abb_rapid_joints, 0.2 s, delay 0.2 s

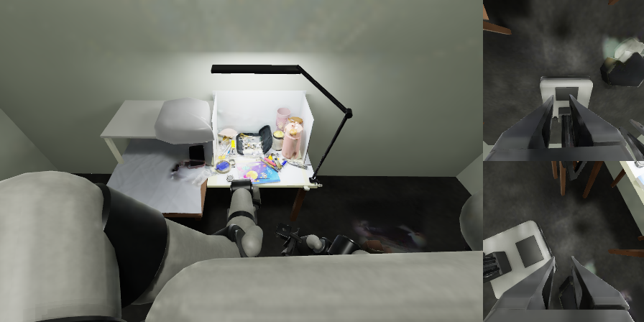R joints 14 41 -30 -100 -14 21 -32, 354 -104 135, 22 48 -85, 91 -42 0, 27. L joints 3 -29 12 -61 -28 65 4, 437 46 135, -1 0 -100, -1 -100 0, 26. Torso joints 640. Base. Camera 64 58 894, 69 -2 -73, -3 -100 0
T_ROB_R: MoveAbsJ [14.0,40.5,-30.4,-100.3,-14.4,20.6,-31.9], vmax, fine, tool0;
T_ROB_R: g_MoveTo 27.0;
T_ROB_L: MoveAbsJ [3.1,-29.2,11.7,-61.1,-28.0,64.9,4.3], vmax, fine, tool0;
T_ROB_L: g_MoveTo 26.5;
Set_torso [640.0];
Set_base [0.0,0.0,0.0];

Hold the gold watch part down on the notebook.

T_ROB_L: g_MoveTo 26.4;
Set_base [19.7,-0.2,-0.1];
